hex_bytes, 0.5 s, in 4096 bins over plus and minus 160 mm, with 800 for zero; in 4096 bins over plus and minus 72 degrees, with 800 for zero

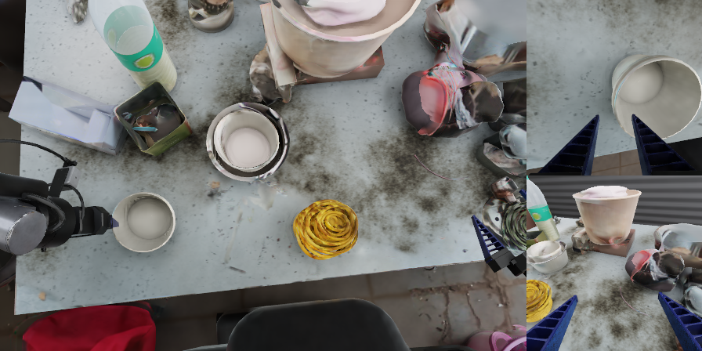R 430 672 91, -43 29 85, 89 0 45, 103. L -342 817 71, 17 98 11, 98 -18 10, 44. Camera 914, 0 98 22, 100 0 0

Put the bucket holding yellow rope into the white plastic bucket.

8008008008008008000008007F991F80D8058029A5
